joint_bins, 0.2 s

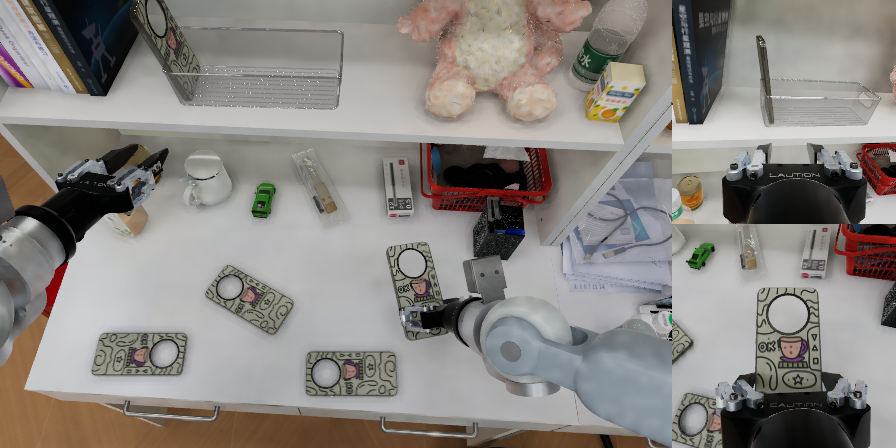R joints 30 33 -93 118 122 -19 36, 461 -141 121, 41 27 -87, 31 -94 -14, 80. L joints 25 -1 8 -131 -111 18 -34, 534 256 413, 89 -21 -40, -17 -98 14, 45. Camera 170 -18 922, 48 4 -88, 8 -100 0

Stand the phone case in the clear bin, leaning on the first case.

125 128 136 133 121 131 122 170 132 135 132 127 121 116 144 106
